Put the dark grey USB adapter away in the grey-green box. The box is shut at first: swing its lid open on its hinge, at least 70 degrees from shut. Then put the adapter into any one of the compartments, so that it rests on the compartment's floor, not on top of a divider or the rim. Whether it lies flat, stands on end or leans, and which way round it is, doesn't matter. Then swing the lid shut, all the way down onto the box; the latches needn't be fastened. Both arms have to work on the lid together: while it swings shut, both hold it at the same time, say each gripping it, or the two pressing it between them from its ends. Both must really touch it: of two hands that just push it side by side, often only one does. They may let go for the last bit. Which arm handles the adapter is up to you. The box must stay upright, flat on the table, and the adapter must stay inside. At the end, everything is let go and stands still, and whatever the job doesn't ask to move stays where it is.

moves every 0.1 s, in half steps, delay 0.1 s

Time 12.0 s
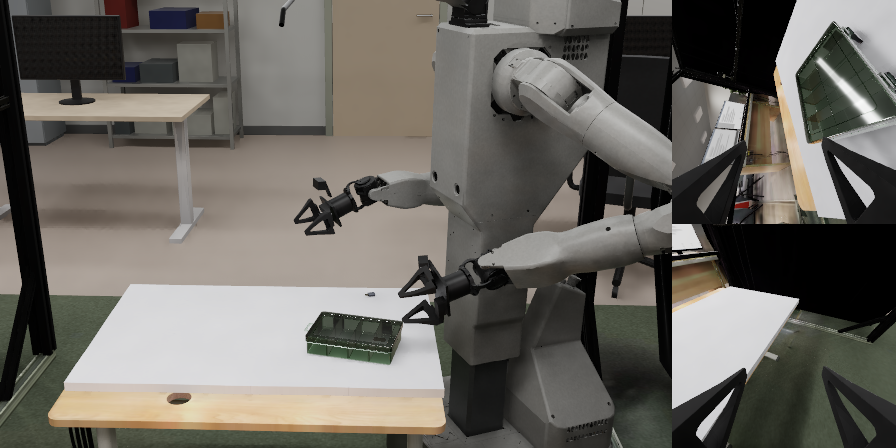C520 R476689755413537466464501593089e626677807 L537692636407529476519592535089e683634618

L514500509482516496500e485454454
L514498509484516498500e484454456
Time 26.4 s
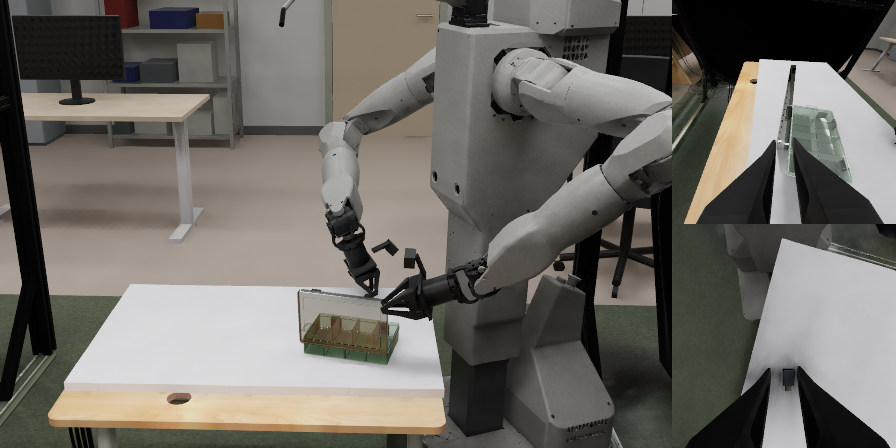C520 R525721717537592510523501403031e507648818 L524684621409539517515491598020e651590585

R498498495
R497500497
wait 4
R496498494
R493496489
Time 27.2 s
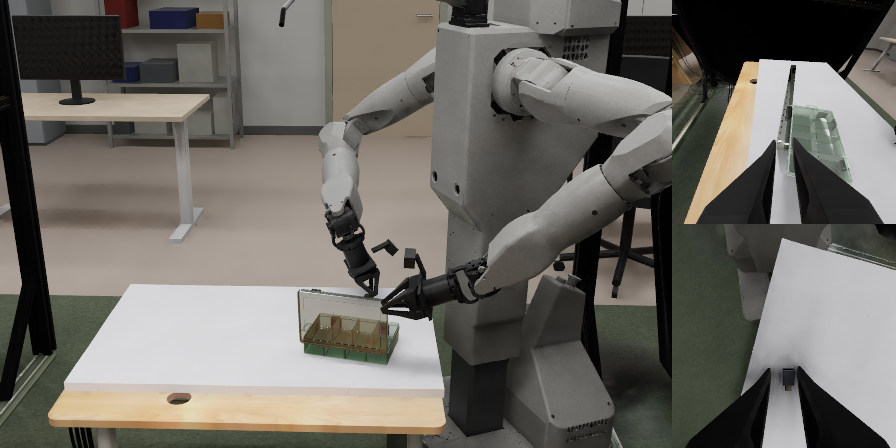C520 R525721717538592510523501403031e507648818 L524684621409539517515491598020e651590585

R494498492498500499476
R494500494497498501476
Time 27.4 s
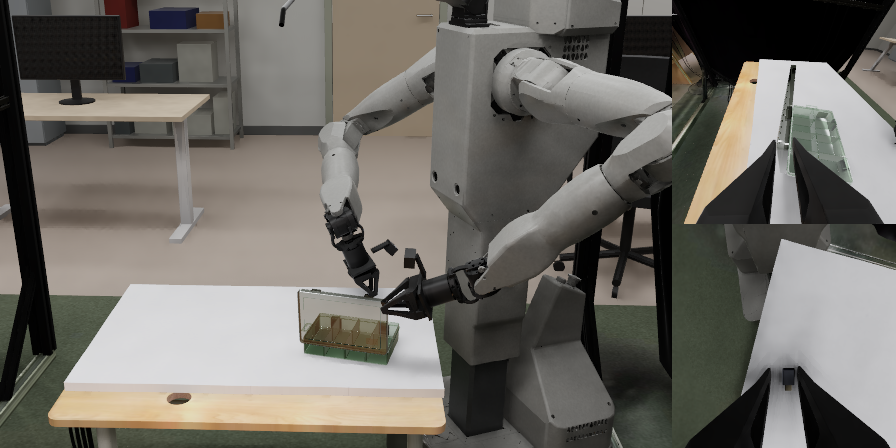C520 R524721717537592510523501403012e507648817 L524684621409539517515491598020e651590585

R496496494497500501488e492492497
R499496496e491492497
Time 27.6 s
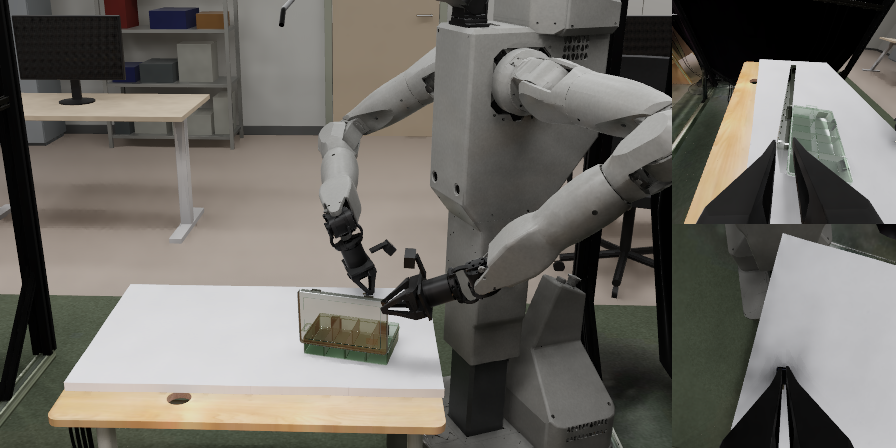C520 R523719715537592508523499403004e507648817 L524684621409539517515491598020e651590585

R500500500
R500500500
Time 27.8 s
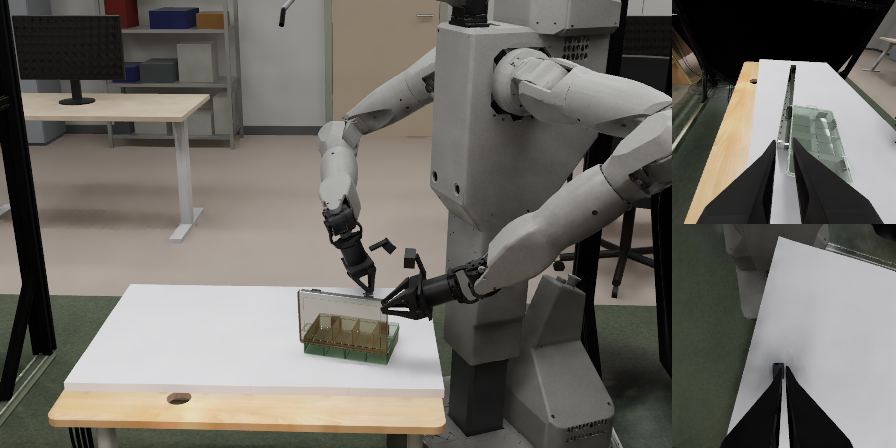C520 R523719715537593508523499403004e506647817 L524684621409539517515491598020e651590585

hold
hold
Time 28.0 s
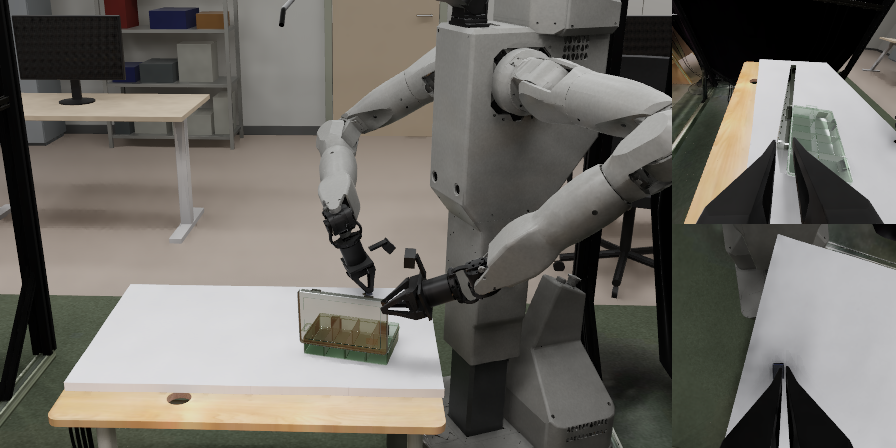C520 R523719715537593508523499403004e506647817 L524684621409539517515491598020e651590585

hold
R504494501
R501486503
R505488504503500499531
R508492507501500498531e487484502
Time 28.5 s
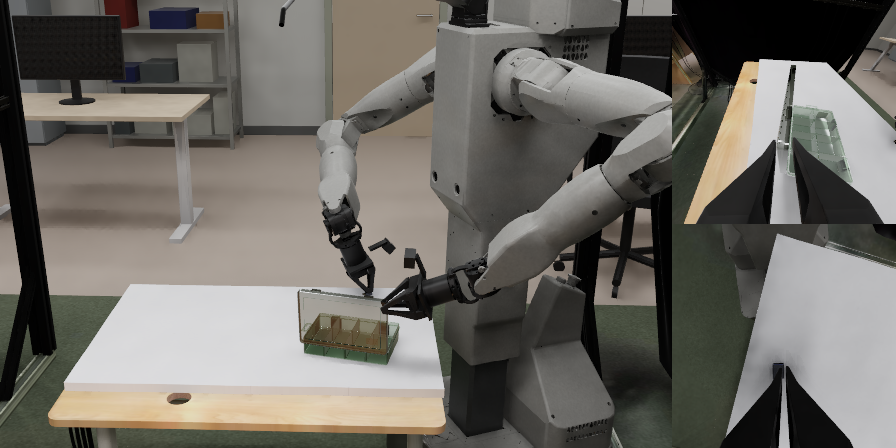C520 R523719715536593508522500403017e505646817 L524684621409539517515491598020e651590585

R507496505501498498518e487482502
R499494502
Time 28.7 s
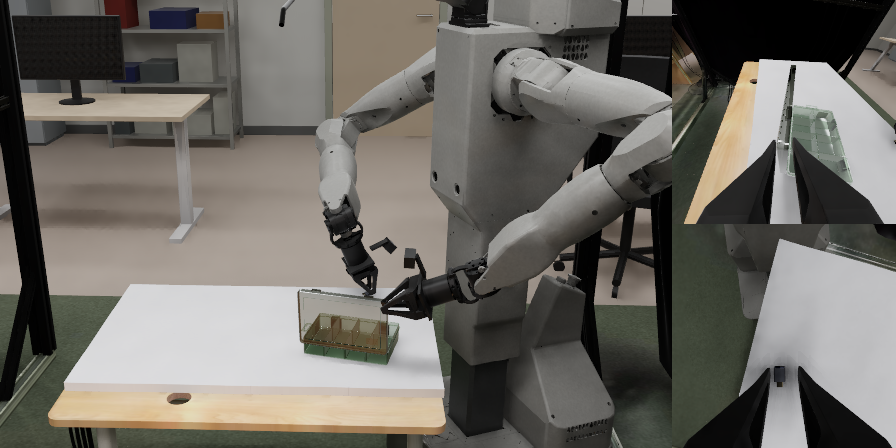C520 R525719717537592510524501403034e504645817 L524684621409539517515491598020e651590585

R494498498
R499504497
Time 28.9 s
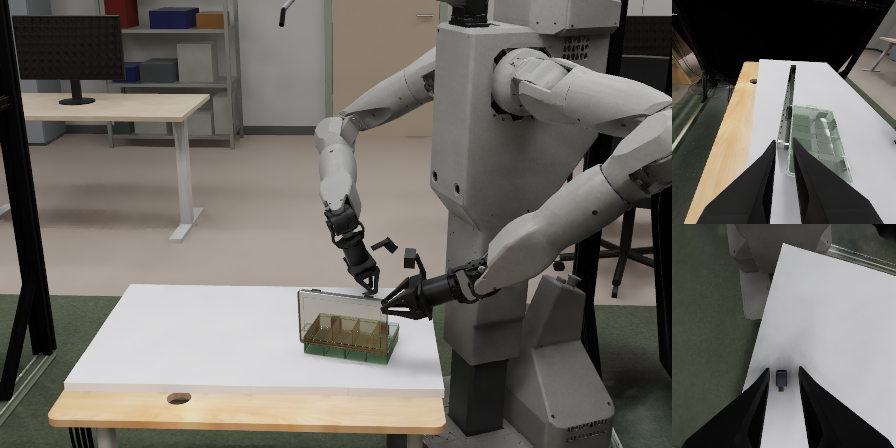C520 R524719717537592510524501403034e504645817 L524684621409539517515491598020e651590585

R501506498
R503506499
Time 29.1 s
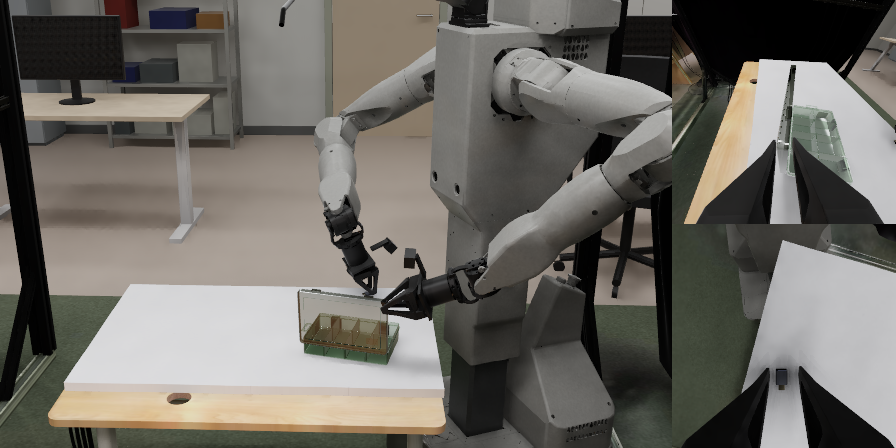C520 R524720717537592510524501403034e504645817 L524684621409539517515491598020e651590585

hold
R503500499
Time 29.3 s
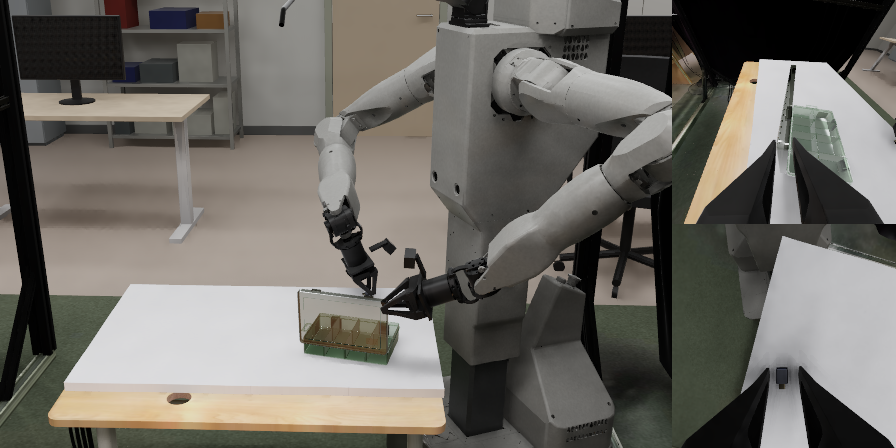C520 R524720717537592510523501403034e504645817 L524684621409539517515491598020e651590585

R503498497
R505498498
R504498499
R503496499
hold
R503496499
R502496501
R500496500500500500473
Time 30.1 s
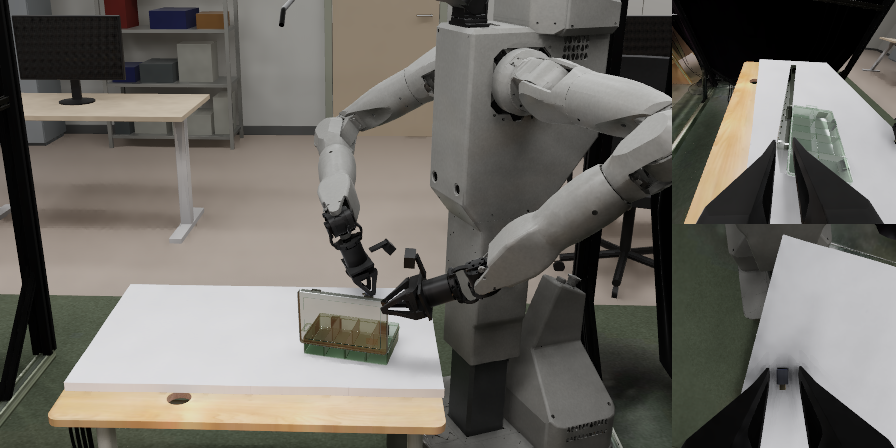C520 R524720717537592510523501403028e504645817 L524684621409539517515491598020e651590585

R500498500500500500473
R500498500500500500486
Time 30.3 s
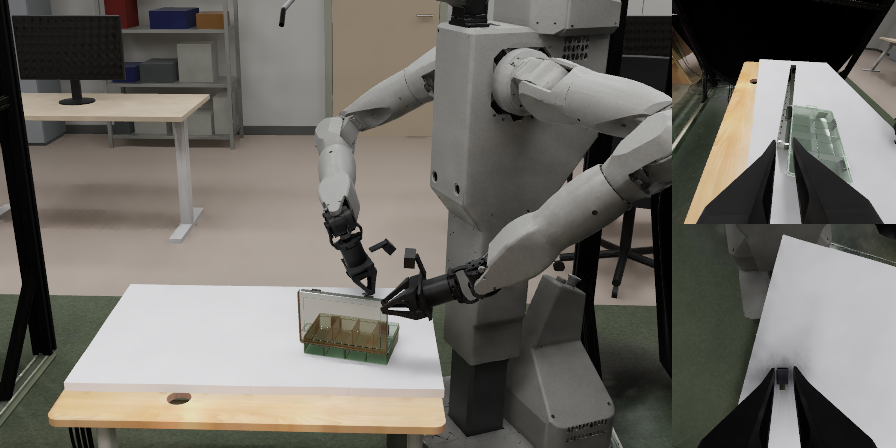C520 R524720717537592510523501403012e504645817 L524684621409539517515491598020e651590585

R500498500500500500495
R500498500500500500495
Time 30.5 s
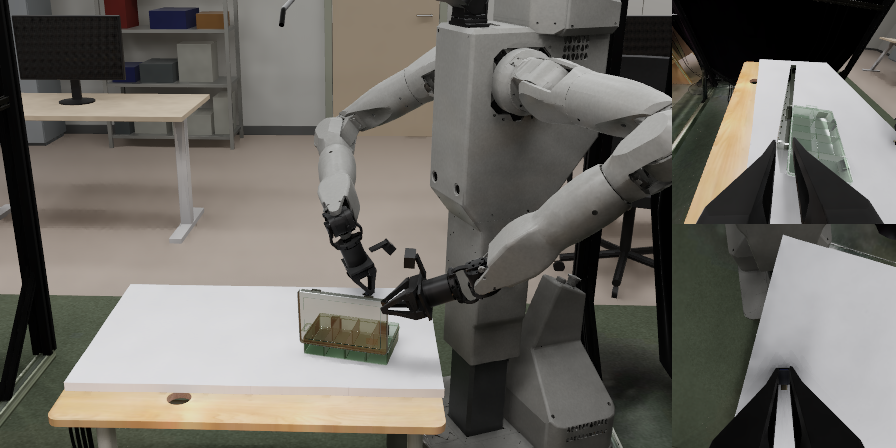C520 R524720717537592510524501403013e504645817 L524684621409539517515491598020e651590585

R500500500500500500495
R496486492500506500490
R493472485500510500490
R477448447499514497490
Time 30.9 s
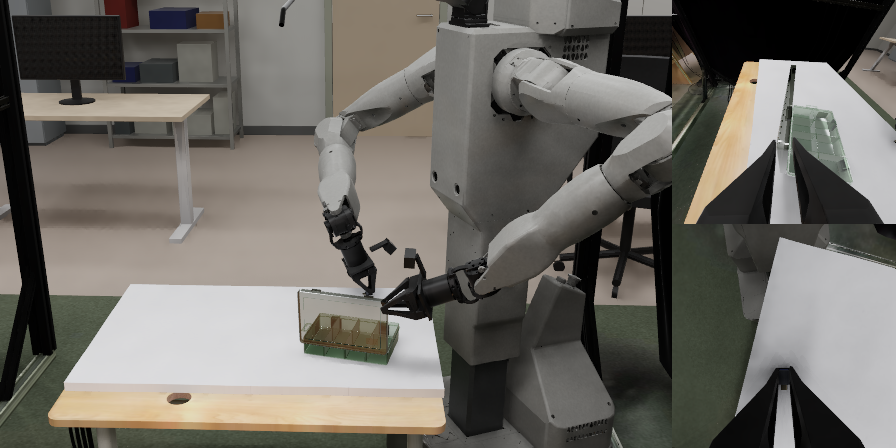C520 R524718715538592508520500402013e504645817 L524684621409539517515491598020e651590585

R459432417499518497490
R454426398497522497490
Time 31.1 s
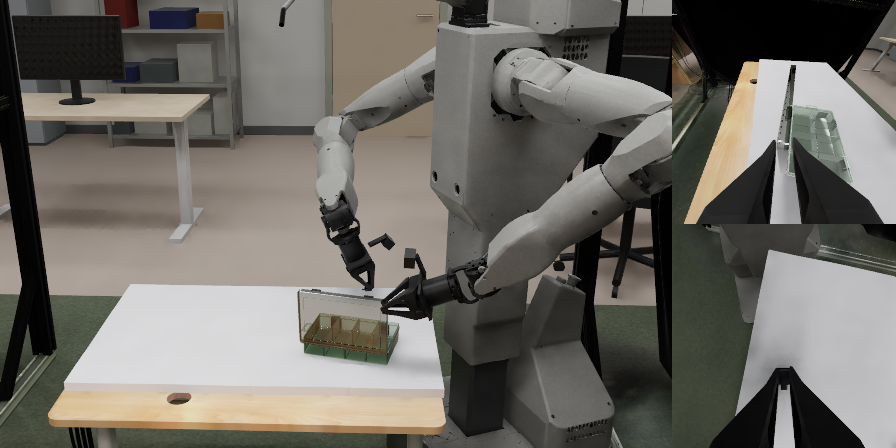C520 R519710707540591505511501401012e501644811 L524684621409539517515491598020e651590585

R460430399497520497490e463472425
R460452403499522496490e466472422
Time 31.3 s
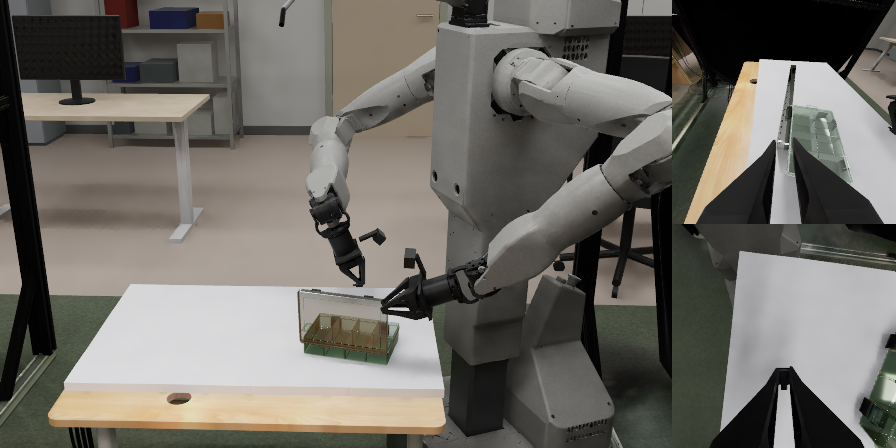C520 R515703697543590501503500400012e498641804 L524684621409539517515491598020e651590585

R454466398501522498490
R451486389499524497490
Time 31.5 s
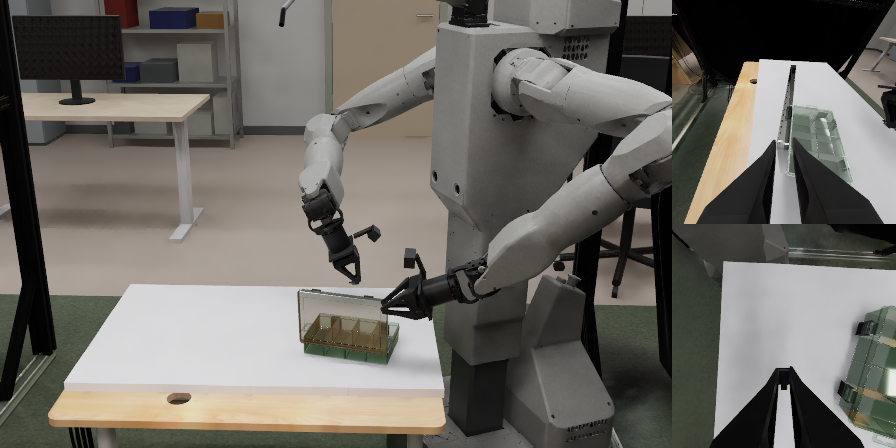C520 R509701688543590498494501400012e496640796 L524684621409539517515491598020e651590585

R455502384498522495490
R459512383498522495490
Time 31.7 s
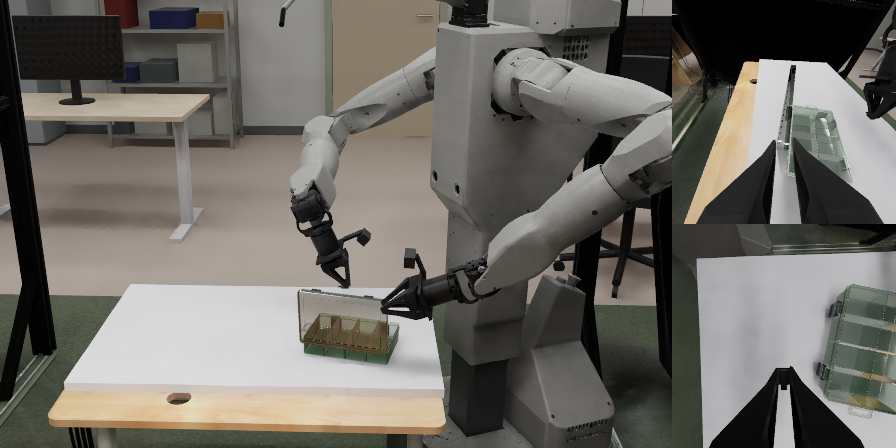C520 R505701679544590495488500401012e496640789 L524684621409539517515491598020e651590585

R459516383499522496490
R471510404499518496490
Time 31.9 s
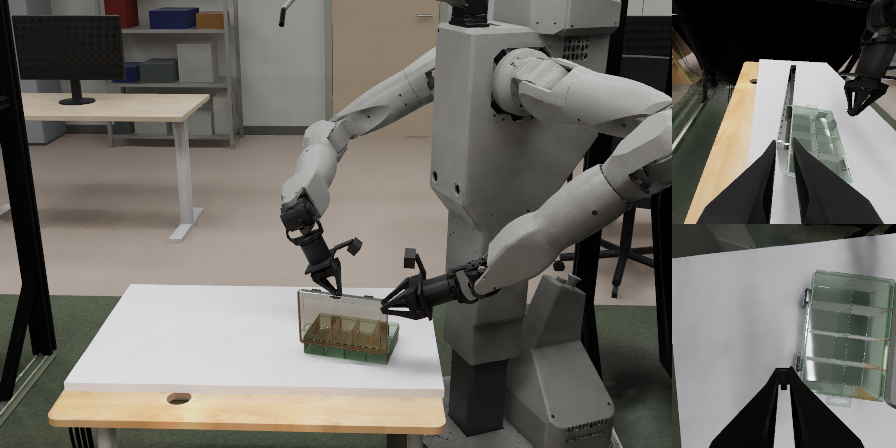C520 R500704667545589491479501402012e498642777 L524684621409539517515491598020e651590585

R478504424499514497490e506490430
R491496459498506499490e498488463
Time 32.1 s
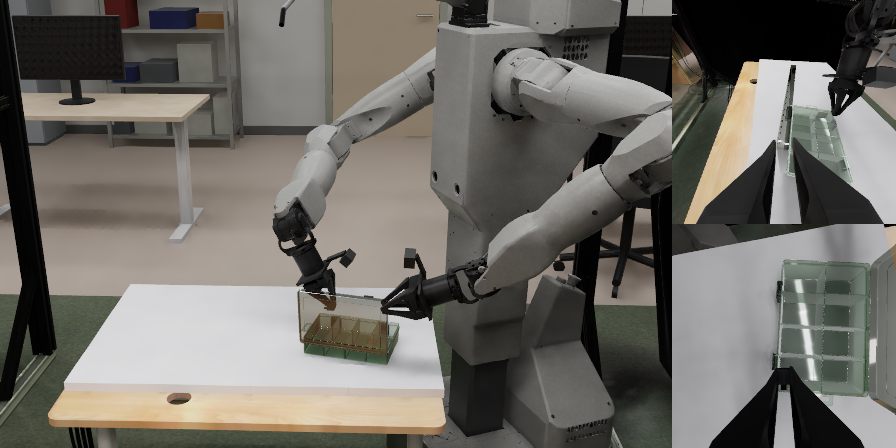C520 R500704659546588488475500403012e498641771 L524684621409539517515491598020e651590585

R493494485
R496500501
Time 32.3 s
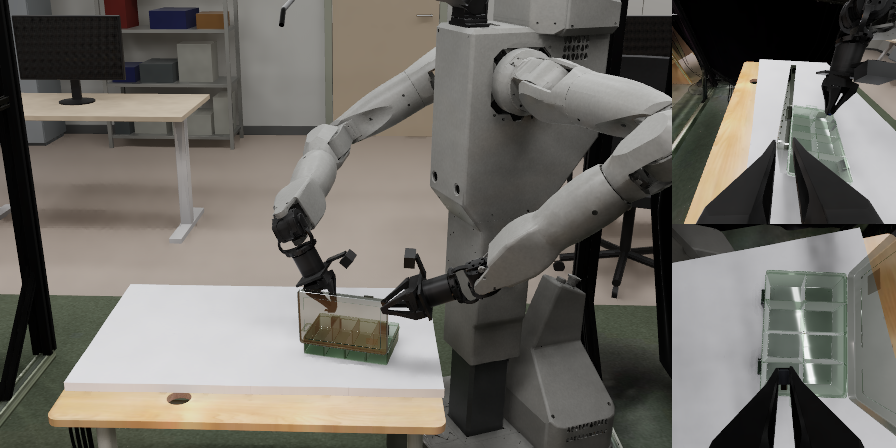C520 R500702657546588488475499403012e498640769 L524684621409539517515491598020e651590585

R497504503
R497504503
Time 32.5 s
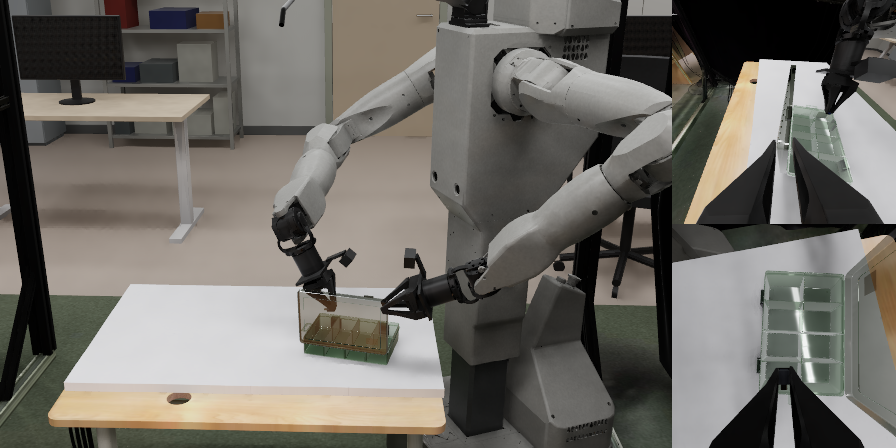C520 R499702658546588488475499403012e498640769 L524684621409539517515491598020e651590585

R497504503
hold
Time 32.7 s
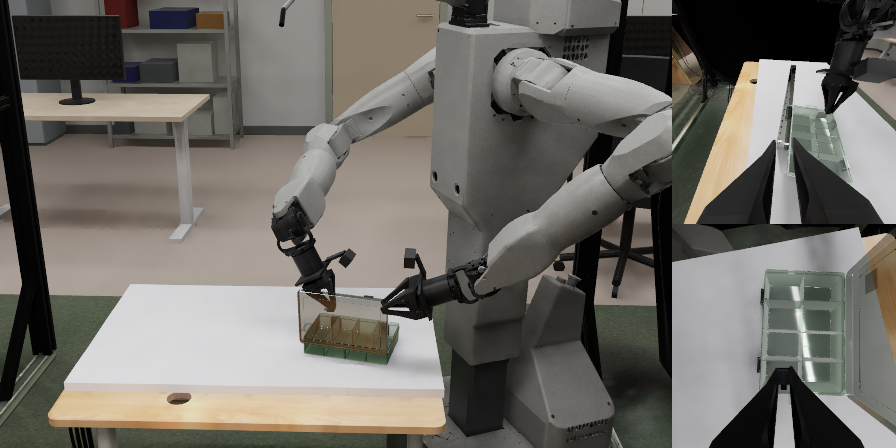C520 R499703658546588488475500403012e498640769 L524684621409539517515491598020e651590585

hold
hold
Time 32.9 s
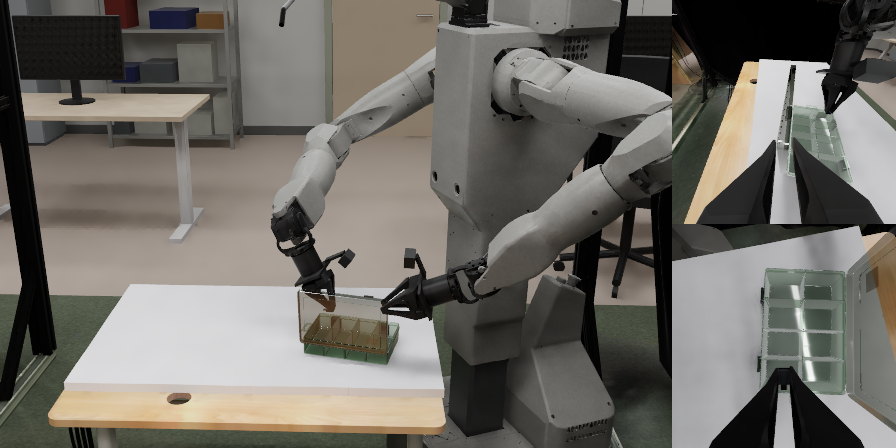C520 R498704658544589488474500404012e498640770 L524684621409539517515491598020e651590585

hold
R498510506504504512490
R495522509508508524490
R497530508507504517490
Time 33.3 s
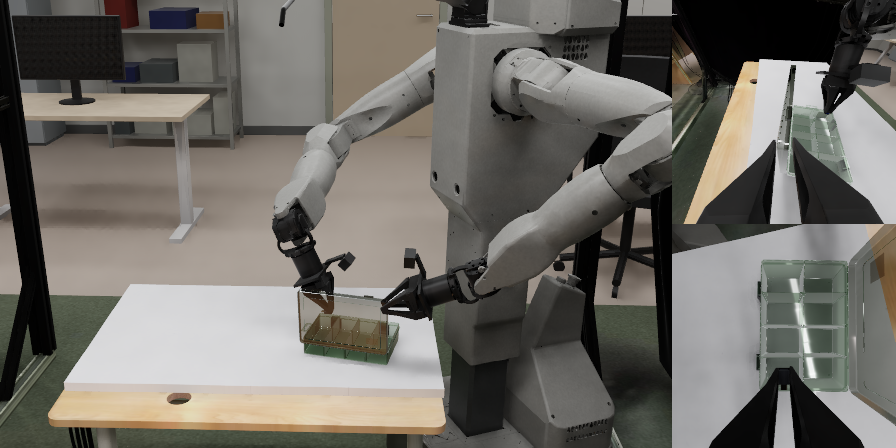C520 R498707660536593490471501404012e498640770 L524684621409539517515491598020e651590585

R500530500
R499534497
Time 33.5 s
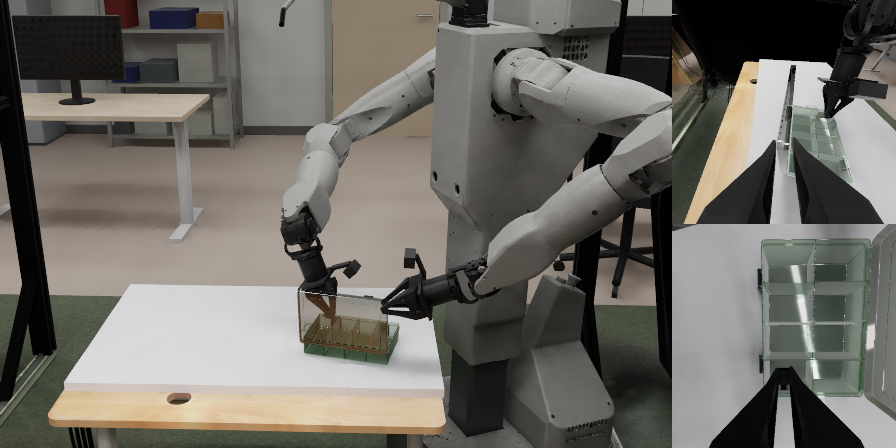C520 R498710660535593490471501404012e498641771 L524684621409539517515491598020e651590585

R501536498
R505532498
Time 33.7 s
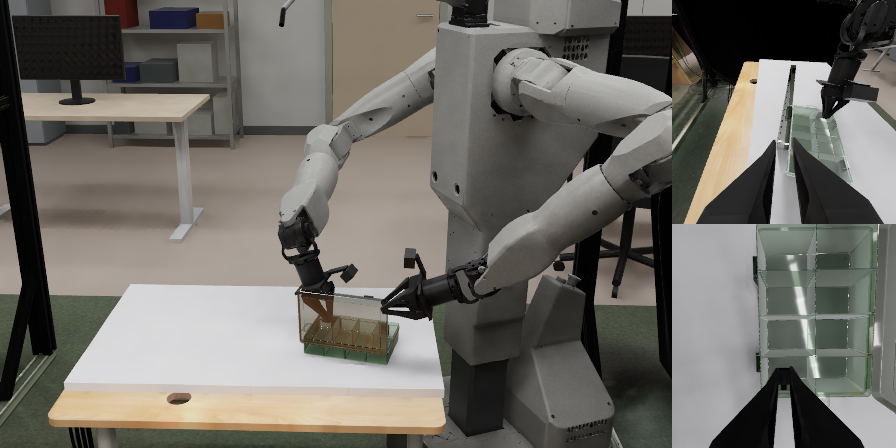C520 R496713661535593490470501405012e498642771 L524684621409539517515491598020e651590585

R508528494
R507518492
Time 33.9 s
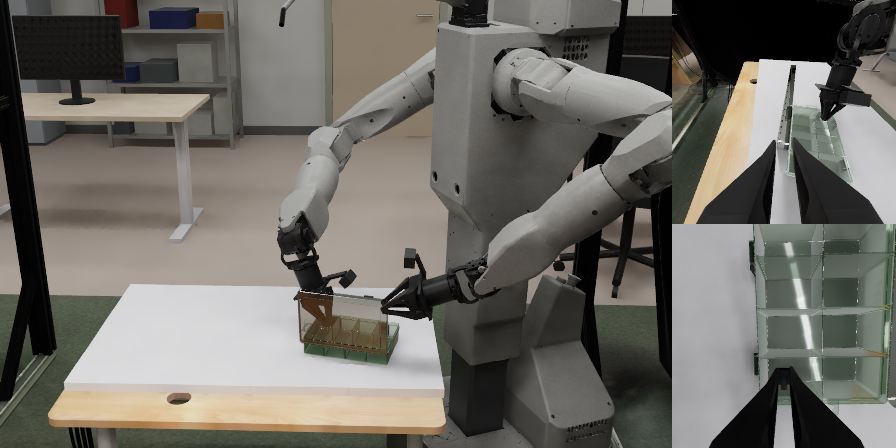C520 R497716661536593490470501405012e499642770 L524684621409539517515491598020e651590585

R505514493
R501510498499498502514
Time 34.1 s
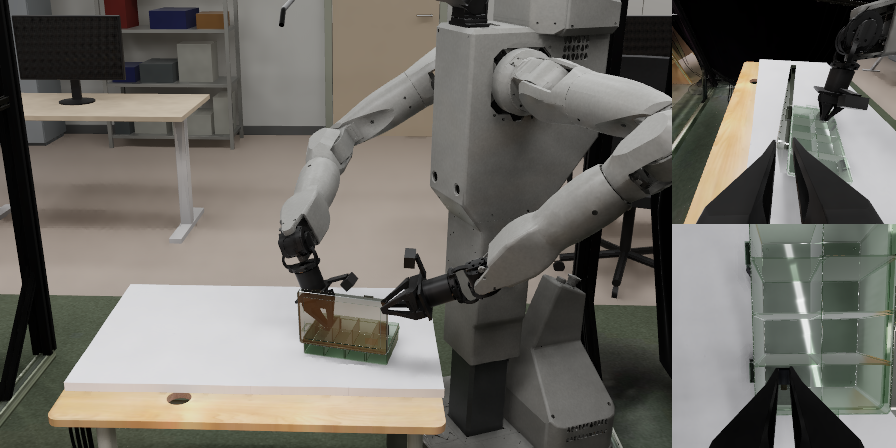C520 R497717660536593489471500404013e500643769 L524684621409539517515491598020e651590585

R500506500499498502508
R499506502502500501506
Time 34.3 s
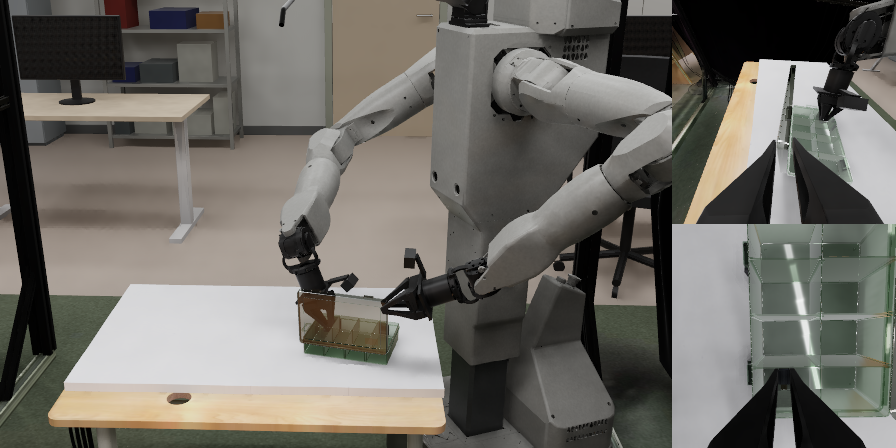C520 R497717659535593488471499404020e500643769 L524684621409539517515491598020e651590585

R502506501
R502504501
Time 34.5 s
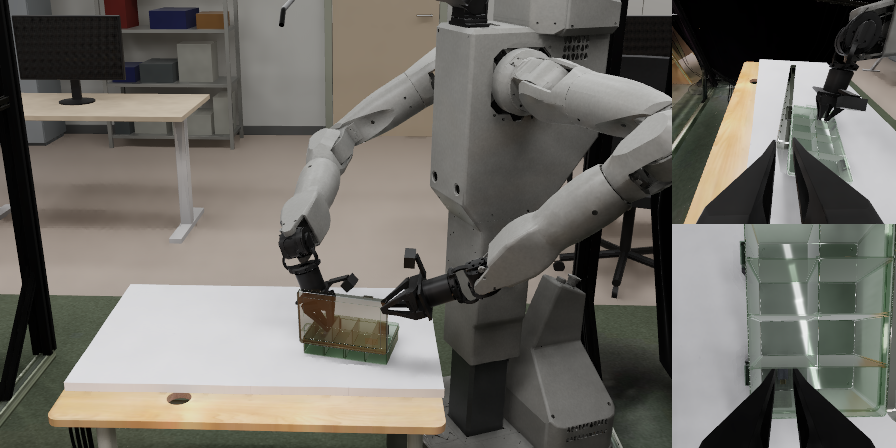C520 R497717659535593489470499404020e500643769 L524684621409539517515491598020e651590585

R501506503
R501482503
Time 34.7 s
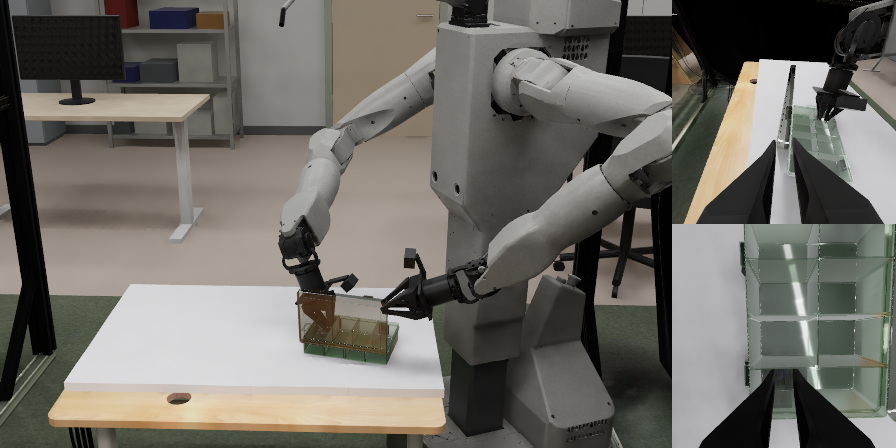C520 R497717659535593489470500404020e500643769 L524684621409539517515491598020e651590585

R501460503
R489418496
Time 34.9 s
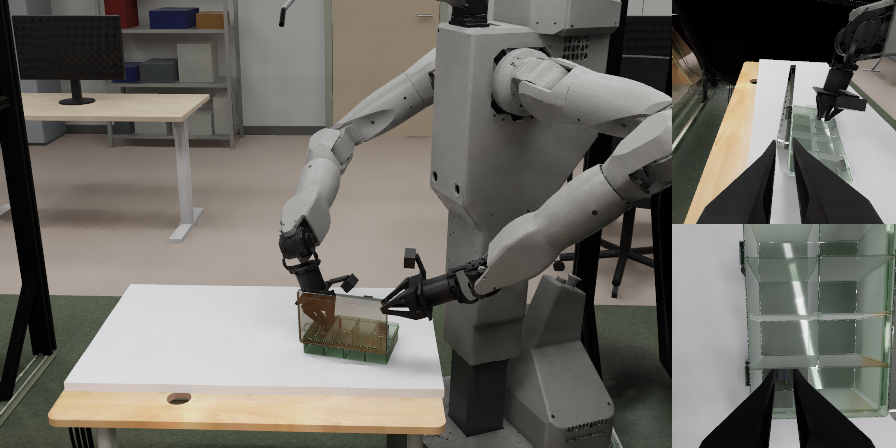C520 R498716660535593491471501404020e499642769 L524684621409539517515491598020e651590585

R476386489
R434368476496502499509
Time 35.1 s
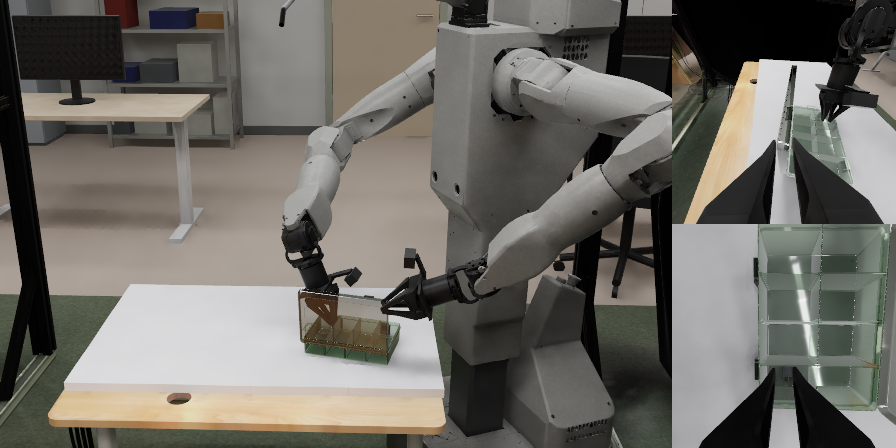C520 R496703659536593491472502404022e496638769 L524684621409539517515491598020e651590585

R406368471497502497509
R403376461499504497515
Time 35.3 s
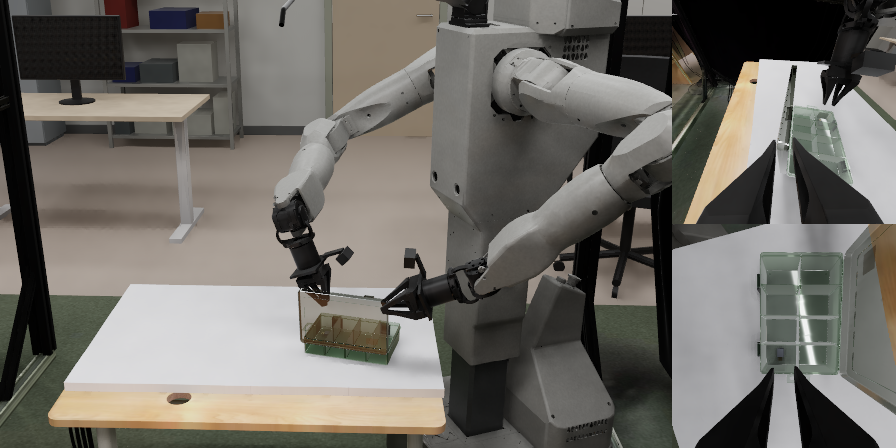C520 R489694658538592490471502404027e494633768 L524684621409539517515491598020e651590585

R412380454499504497511
R472402407498502495515
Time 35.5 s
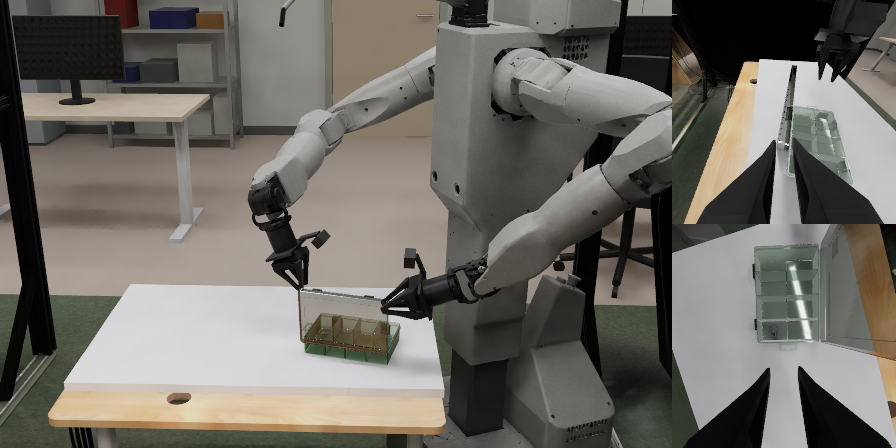C520 R477684656537592490467504406037e492627763 L524684621409539517515491598020e651590585

R523424370498500493510
R555452371498496493510e531454377
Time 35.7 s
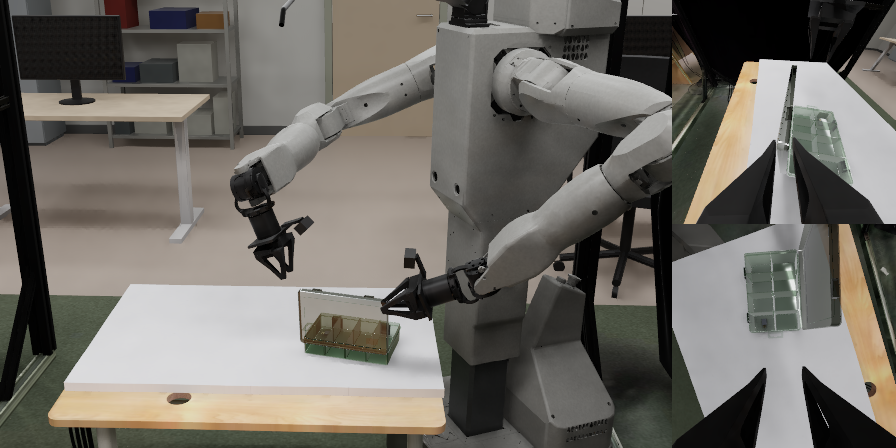C520 R476676644539591489465504406047e494622751 L524684621409539517515491598020e651590585

R564472387498496493506e532460393
R534478434
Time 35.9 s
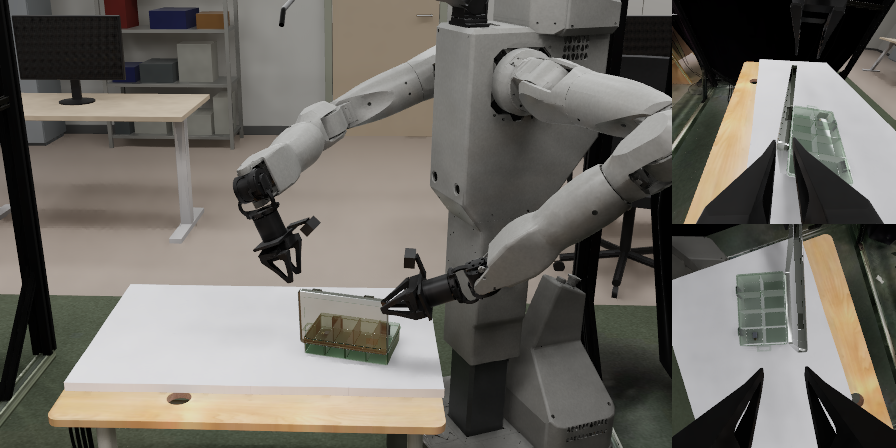C520 R483676636542590491468506406050e496620744 L524684621409539517515491598020e651590585

R510478472
R494486500
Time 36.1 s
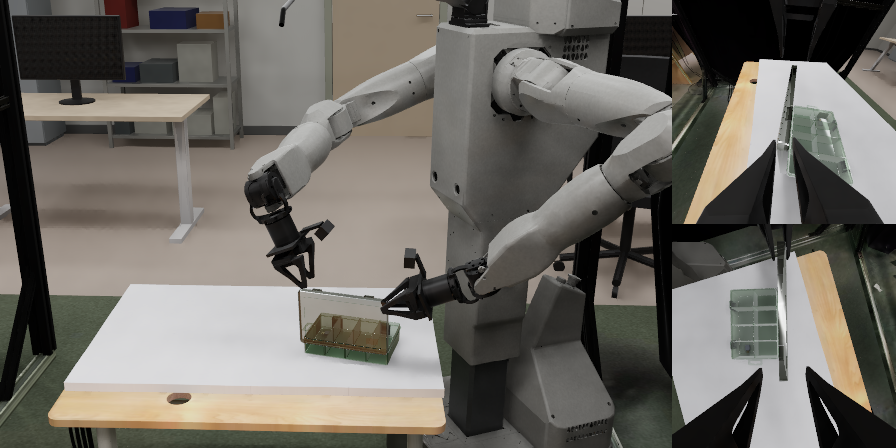C520 R487673631542590490469503405050e498618740 L524684621409539517515491598020e651590585

R487496506
R497496501
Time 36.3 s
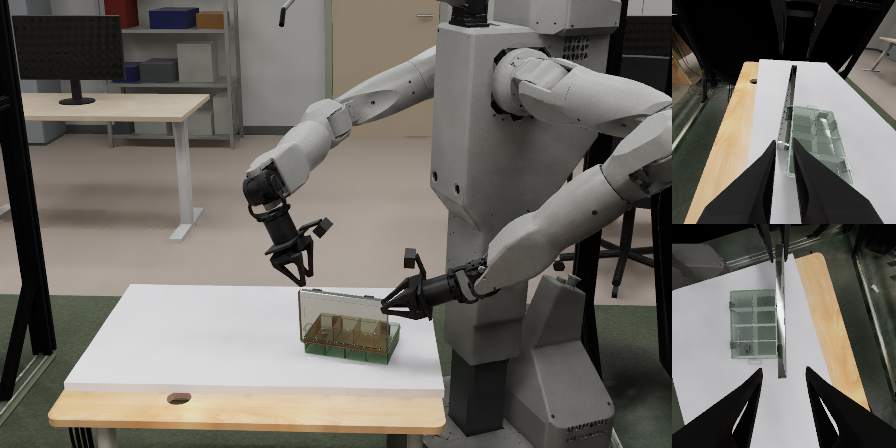C520 R483674633542590489467504406050e497618740 L524684621409539517515491598020e651590585

R506494494
R506494494
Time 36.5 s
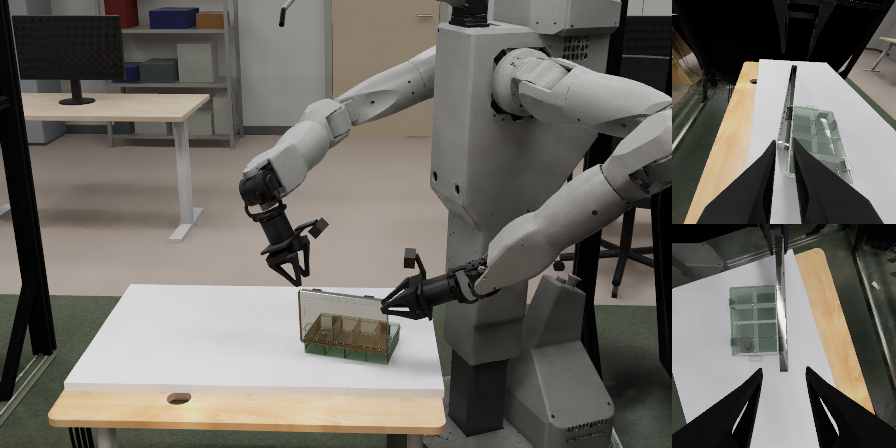C520 R483674633541590489467504406050e497618741 L524684621409539517515491598020e651590585

R506496496
hold
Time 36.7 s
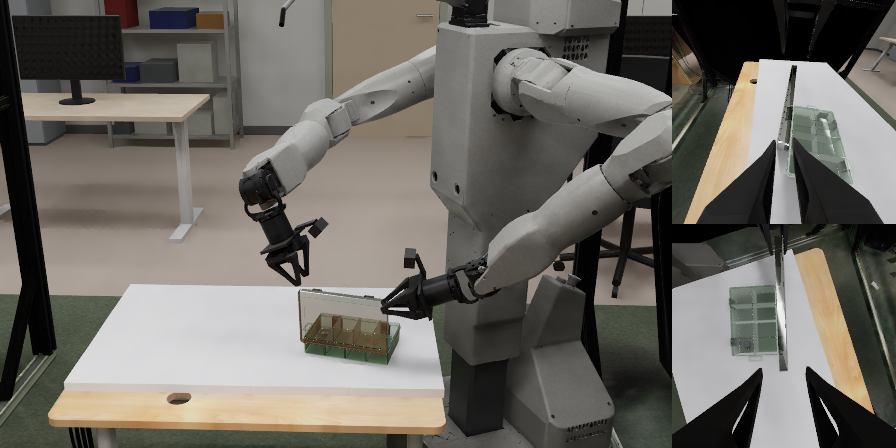C520 R483674633541590489467504406050e497618741 L524684621409539517515491598020e651590585

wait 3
R515508495502498501500 L498504499497500501500
R527514490504496501500 L497506501492500504500
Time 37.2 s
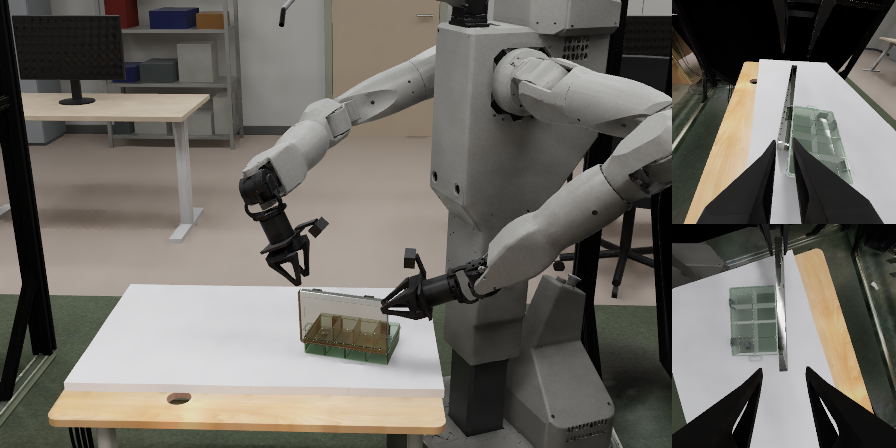C520 R483674632541590489467504406050e497618740 L524684621409538518516493598020e652592586

R533530491 L501504498494498504500
R534544493 L506504496
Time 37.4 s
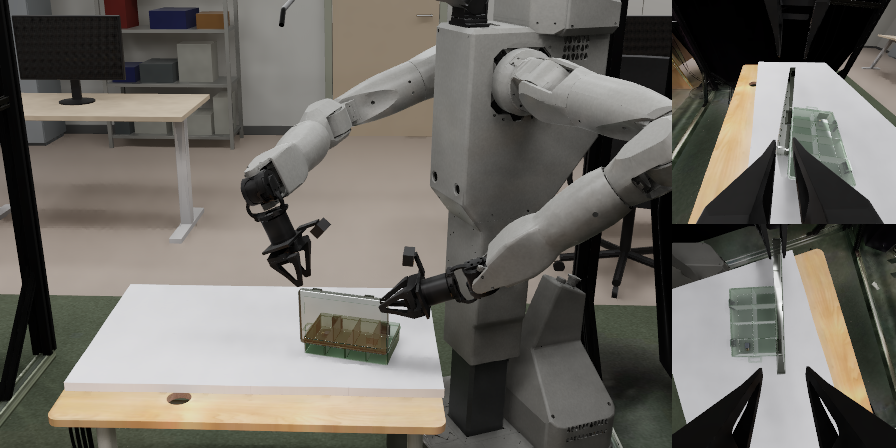C520 R487675631541591491469504405050e498619739 L524684621409537517515494599020e654594586

R528548499503498499486e505508498 L508502496
R521544501503500499486e502502501 L504498495
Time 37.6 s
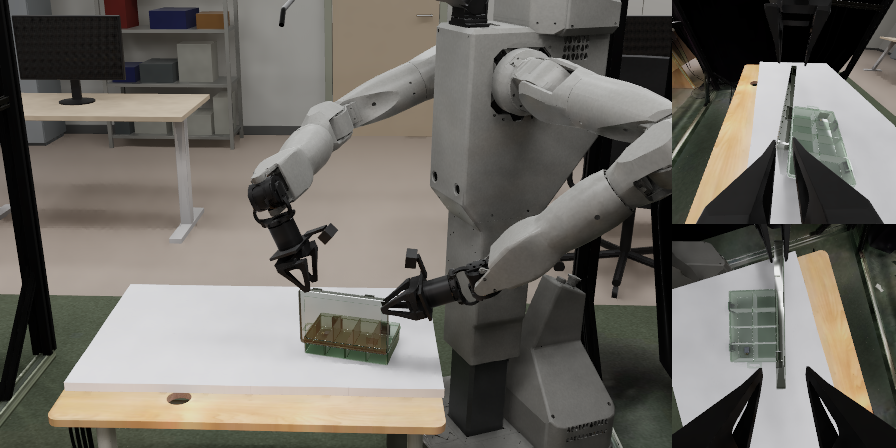C520 R489680632541591492470506405045e498620739 L525684621409537516515494599020e653593586

R511520498500500500474 L501498496
R500498494497500501483
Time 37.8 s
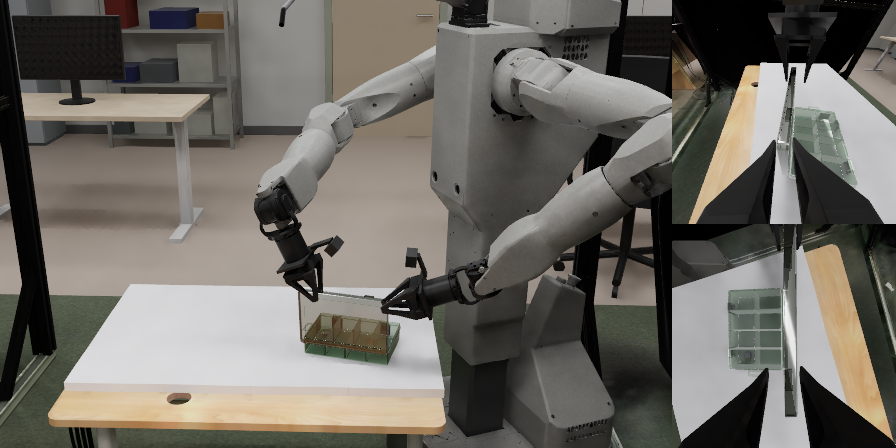C520 R491684632542591493470507405027e499620739 L524684621409537516515494599020e652591585

R499496496498500499482 L503502499501500498489
R501500498500500500491 L503502499501500498489
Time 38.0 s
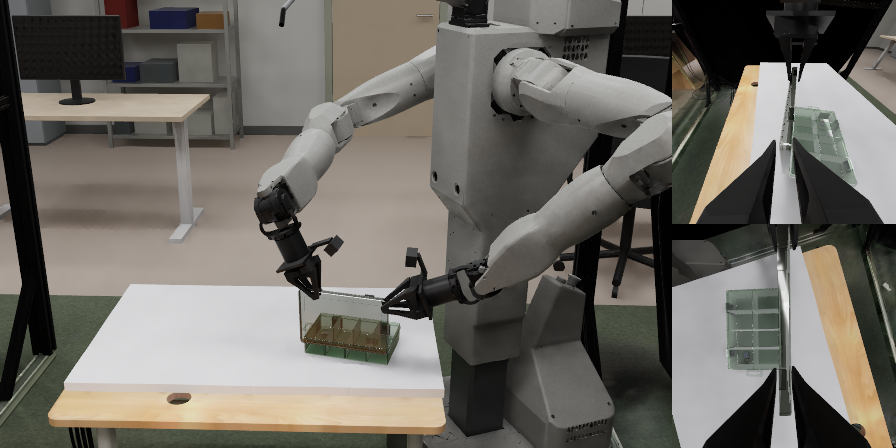C520 R491683632542591493470506405013e499620739 L525684621409537516515494599014e651591585

R503502499500500500495 L501500498500500500495e504502501
Le506506502
